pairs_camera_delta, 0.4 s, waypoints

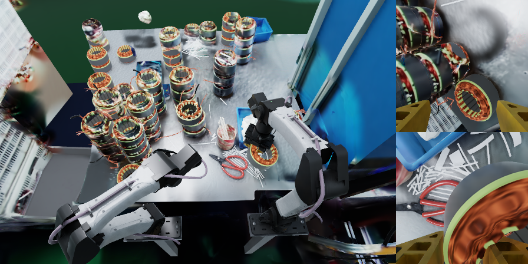R 218 59 871, -3 53 85, 85 46 -26, 28. L -127 117 805, -30 -5 95, 39 91 17, 57. Camera 898, -3 -57 -82

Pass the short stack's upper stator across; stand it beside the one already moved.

R: position x=+62 y=-6 z=-3 rotation rx=+3.0 ry=-4.3 rz=-14.8 grip=-28 | L: position x=-48 y=+52 z=+27 rotation rx=-13.5 ry=+4.2 rz=+0.0 grip=+1
